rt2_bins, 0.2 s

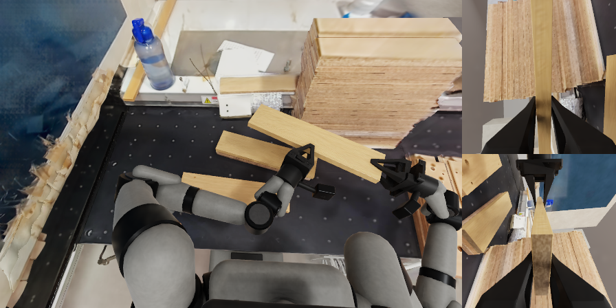R 311 -292 232, 46 89 1, 6 -4 100, 18. L 349 -128 236, 80 -60 -6, -6 3 -100, 20. Camera 43 61 738, 49 4 -87, 5 -100 -2

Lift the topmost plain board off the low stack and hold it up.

0 128 129 133 131 128 128 255 122 132 124 130 129 129 82
